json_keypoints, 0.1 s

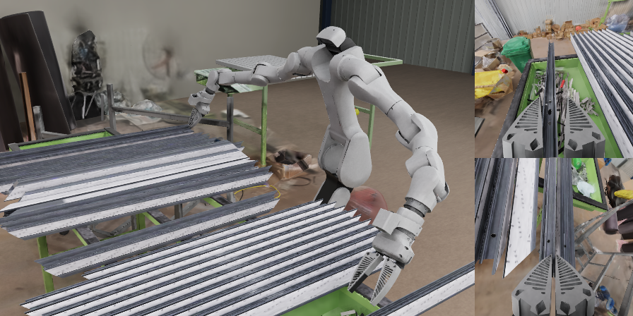R 345 -906 181, 38 -34 -86, 19 -88 43, 5. L 372 841 226, 68 22 -70, 21 -97 -9, 63. Camera 1019 1682 955, -33 -88 -34, -94 35 0
{"right": {"points": [300.1, -866.1, 284.3, 343.0, -895.6, 175.5, 347.7, -917.4, 186.0]}, "left": {"points": [290.3, 814.8, 309.7, 381.0, 800.4, 222.0, 363.3, 881.3, 229.9]}}

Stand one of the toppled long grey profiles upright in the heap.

{"right": {"points": [298.6, -865.8, 283.5, 342.0, -897.1, 175.6, 345.7, -914.8, 184.1]}, "left": {"points": [290.3, 815.0, 309.8, 381.0, 800.1, 221.9, 363.2, 881.6, 229.8]}}
